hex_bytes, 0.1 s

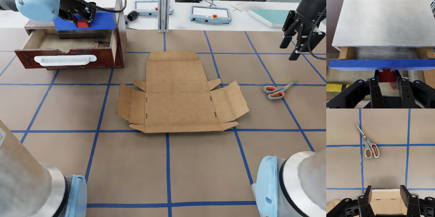R 391 335 523, 0 100 0, 4 0 -100, 60. L -275 337 680, -3 86 51, 100 0 7, 36. Camera 577, 2 76 65, 100 -2 0

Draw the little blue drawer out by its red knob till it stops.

8008008008008008004F87938037BF800800800FFE
